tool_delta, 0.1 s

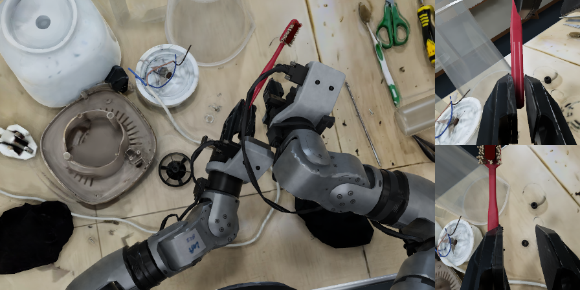R 89 803 245, -7 65 75, 89 38 -25, 27. L 39 842 226, 26 9 96, 87 40 -28, 10. Camera 964, 0 98 20, 100 0 0

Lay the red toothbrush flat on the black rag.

R500512507503497491501 L493491497499499501490
